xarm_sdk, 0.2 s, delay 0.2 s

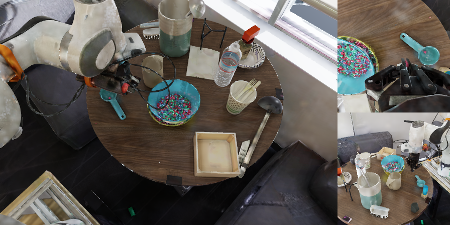R 493 127 99, 0 -4 -100, -33 94 -4, 7. Camera 274 -234 733, 35 27 -90, 63 -78 1
arm.set_servo_cartesian([492.8, 126.6, 99.1, -177.7, -0.9, -161.0])
arm.set_gripper_position(70)

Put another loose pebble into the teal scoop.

arm.set_servo_cartesian([470.6, 192.5, 92.6, -179.0, 0.1, -127.8])
arm.set_gripper_position(0)
